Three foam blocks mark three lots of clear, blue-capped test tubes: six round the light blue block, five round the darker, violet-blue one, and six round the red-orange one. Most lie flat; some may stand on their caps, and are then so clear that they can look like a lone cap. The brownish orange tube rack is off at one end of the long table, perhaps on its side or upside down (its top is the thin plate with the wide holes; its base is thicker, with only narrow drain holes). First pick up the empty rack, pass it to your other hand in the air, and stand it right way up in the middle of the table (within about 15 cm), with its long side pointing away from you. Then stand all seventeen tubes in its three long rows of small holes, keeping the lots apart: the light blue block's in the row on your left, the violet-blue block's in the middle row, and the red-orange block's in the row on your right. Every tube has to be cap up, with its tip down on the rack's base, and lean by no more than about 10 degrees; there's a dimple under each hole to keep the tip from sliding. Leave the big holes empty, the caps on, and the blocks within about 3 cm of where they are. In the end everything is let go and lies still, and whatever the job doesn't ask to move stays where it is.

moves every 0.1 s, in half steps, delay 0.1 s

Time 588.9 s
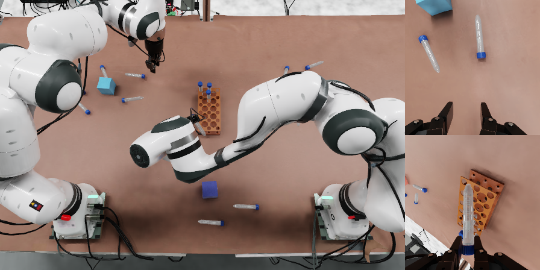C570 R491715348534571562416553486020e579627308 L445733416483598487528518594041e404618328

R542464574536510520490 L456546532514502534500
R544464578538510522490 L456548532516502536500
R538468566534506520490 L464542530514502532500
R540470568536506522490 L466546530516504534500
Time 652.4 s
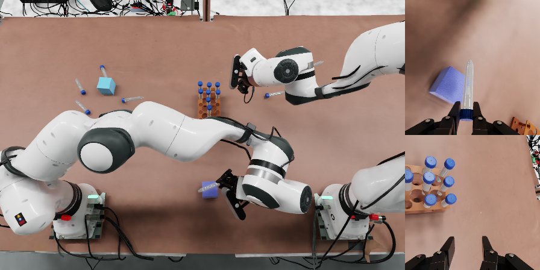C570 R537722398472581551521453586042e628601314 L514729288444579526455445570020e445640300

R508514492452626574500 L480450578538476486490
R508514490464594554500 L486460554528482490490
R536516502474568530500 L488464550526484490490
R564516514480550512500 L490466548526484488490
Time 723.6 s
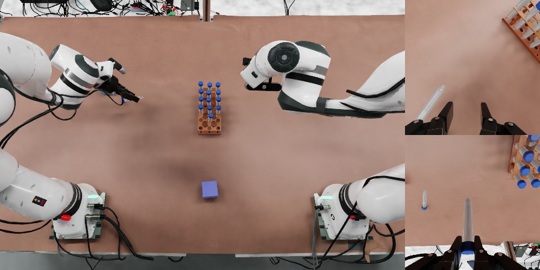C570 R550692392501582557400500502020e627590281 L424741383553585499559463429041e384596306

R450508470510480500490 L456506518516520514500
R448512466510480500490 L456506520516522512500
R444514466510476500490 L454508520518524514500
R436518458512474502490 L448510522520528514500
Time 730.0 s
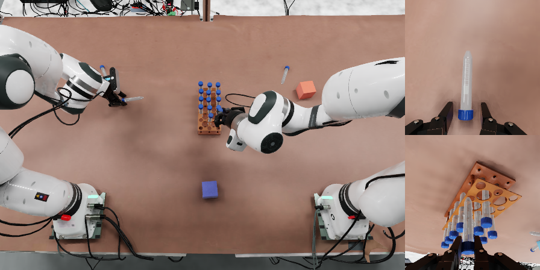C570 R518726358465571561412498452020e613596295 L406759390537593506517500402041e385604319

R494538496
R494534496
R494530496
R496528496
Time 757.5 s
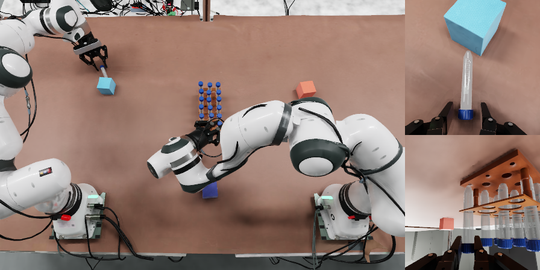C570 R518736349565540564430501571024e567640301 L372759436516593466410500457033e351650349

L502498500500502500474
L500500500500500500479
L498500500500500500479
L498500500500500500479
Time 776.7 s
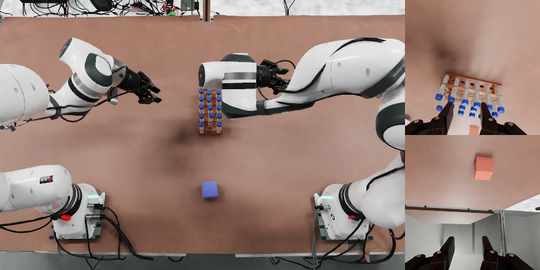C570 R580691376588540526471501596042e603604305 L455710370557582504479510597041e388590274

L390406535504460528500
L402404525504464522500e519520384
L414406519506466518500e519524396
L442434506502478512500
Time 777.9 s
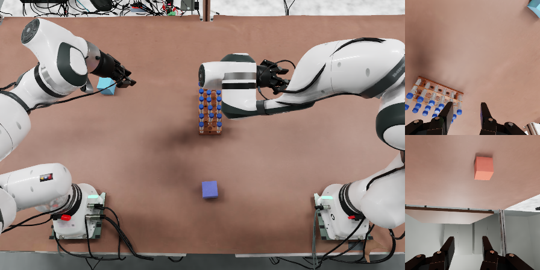C570 R580691376588540526471501596042e603604305 L434693377539590522452499588041e393594251

L510496502
L508500502
L506502500
L504504500
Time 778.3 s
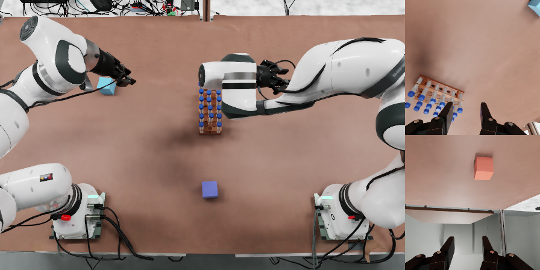C570 R580691376588540526471501596042e603604305 L434691377539590521452500588041e393594251

L504504500
L502504502
L502504502
L500504502
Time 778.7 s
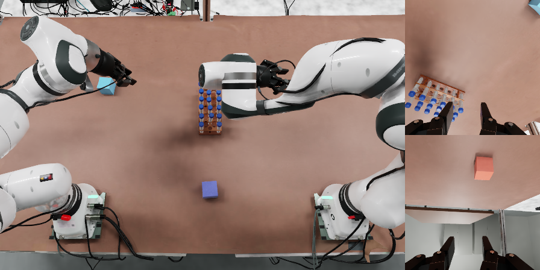C570 R580691376588540526471501596042e603604305 L435692377539590521453500588041e393593251

hold
hold
L500498504
L500498504
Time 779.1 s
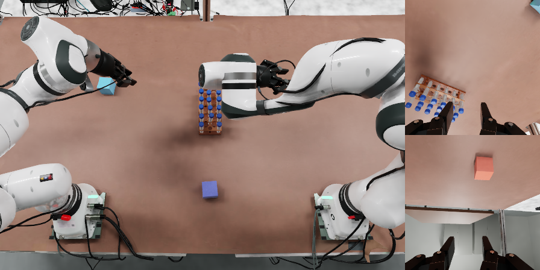C570 R580691376588540526471501596042e603604305 L435692377540590520453501588041e393593252

hold
hold
hold
hold
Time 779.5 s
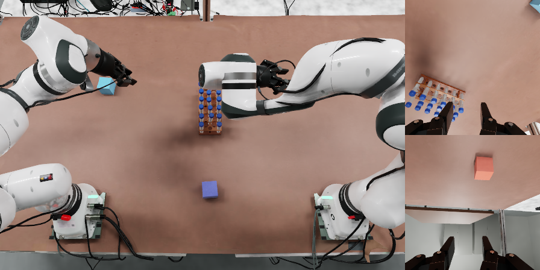C570 R580691376588540526471501596042e603604305 L435692377540589520453501588041e392593252

hold
hold
hold
hold
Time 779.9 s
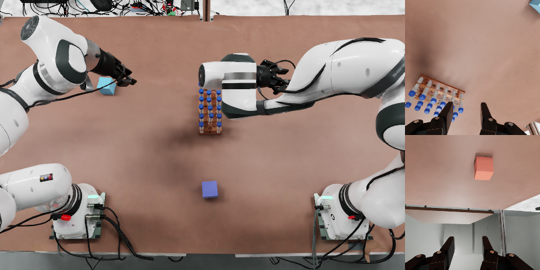C570 R580691376588540526471501596042e603604305 L435692377540589521453501588041e392593252

hold
hold
hold
hold
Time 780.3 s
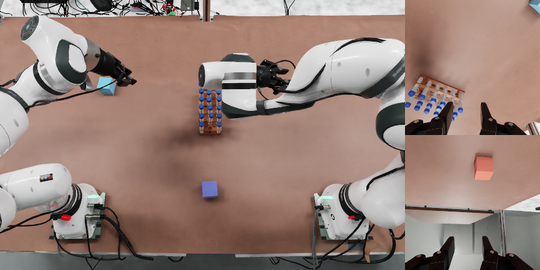C570 R580691376588540526471501596042e603604305 L435692377539589521452500588041e392593252

hold
hold
hold
hold
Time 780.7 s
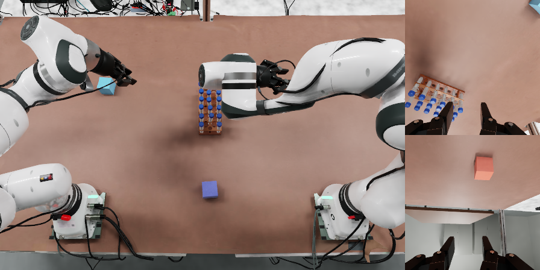C570 R580691376588540526471501596042e603604305 L435692377540589521452500588041e392593252

done
